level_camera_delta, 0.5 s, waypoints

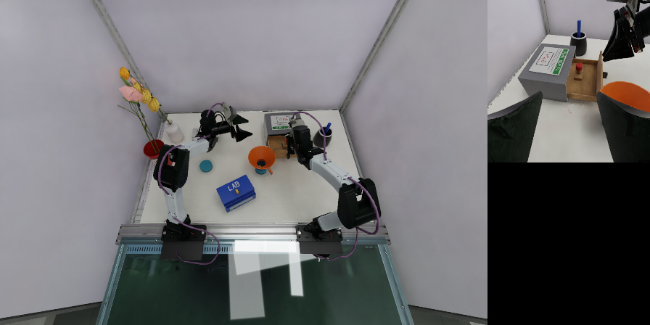R 205 814 562, -8 58 81, -99 3 -12, 17. L -5 742 621, 97 0 25, 25 0 -97, 79. Camera 962, -3 87 50, 100 3 0

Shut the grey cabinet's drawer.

R503570440502503496485 L500499500500500500501
